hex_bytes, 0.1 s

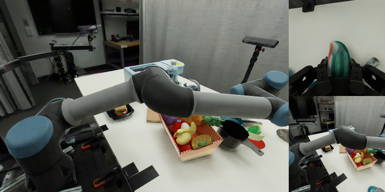R 571 464 643, 19 87 45, 60 26 -76, 36. Camera 518, 0 49 87, 100 0 0

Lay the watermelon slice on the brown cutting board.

7FE7557357D6814840FFF
